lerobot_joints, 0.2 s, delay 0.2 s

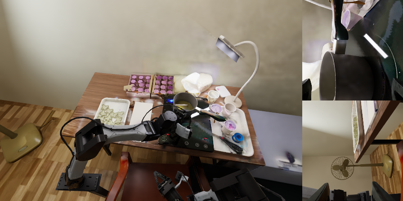R joints 109 119 37 69 70 100, 28 2 85, 77 63 -8, -3 -8 -100, 45. L joints -65 120 87 10 -10 67, 287 -140 167, 54 -74 -39, -47 11 -87, 88. Camera -126 22 847, 62 2 -78, 3 -100 0
{"right_j1.pos": 109.0, "right_j2.pos": 119.1, "right_j3.pos": 36.9, "right_j4.pos": 69.4, "right_j5.pos": 69.5, "right_j6.pos": 99.8, "right_grip.pos": 46, "left_j1.pos": -64.9, "left_j2.pos": 120.3, "left_j3.pos": 86.9, "left_j4.pos": 9.8, "left_j5.pos": -10.0, "left_j6.pos": 67.2, "left_grip.pos": 89}

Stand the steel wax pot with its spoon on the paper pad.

{"right_j1.pos": 109.0, "right_j2.pos": 118.2, "right_j3.pos": 35.1, "right_j4.pos": 68.3, "right_j5.pos": 67.9, "right_j6.pos": 100.5, "right_grip.pos": 47, "left_j1.pos": -65.7, "left_j2.pos": 129.5, "left_j3.pos": 90.8, "left_j4.pos": 24.5, "left_j5.pos": -8.7, "left_j6.pos": 75.2, "left_grip.pos": 90}
